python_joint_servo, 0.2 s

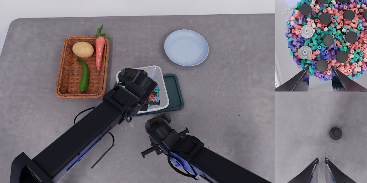R joints 42 96 54 -27 8 17, 277 -78 35, 34 15 -93, 41 -91 0, 8. L joints -39 123 103 -48 -14 -29, 408 7 95, 42 -6 -90, -15 -99 0, 25. Camera 143 4 774, 40 -1 -92, -4 -100 0
right.servo_j([0.736, 1.671, 0.941, -0.463, 0.132, 0.293])
right.gripper.move(0.008)
left.servo_j([-0.684, 2.146, 1.806, -0.841, -0.244, -0.503])
left.gripper.move(0.025)

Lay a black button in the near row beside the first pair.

right.servo_j([0.722, 1.667, 0.939, -0.453, 0.126, 0.261])
right.gripper.move(0.023)
left.servo_j([-0.682, 2.207, 1.840, -0.852, -0.255, -0.564])
left.gripper.move(0.023)
